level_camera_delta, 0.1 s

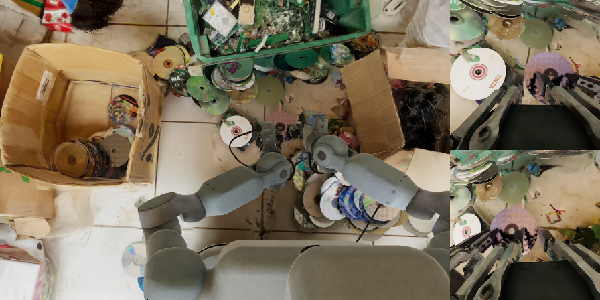R 241 1285 325, -19 86 48, 98 15 11, 28. L 146 1287 315, 4 80 61, 98 -15 13, 25. Camera 1347, -1 98 18, 100 1 0

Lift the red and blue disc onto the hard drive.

R457497490500499502499 L475494492501501498499
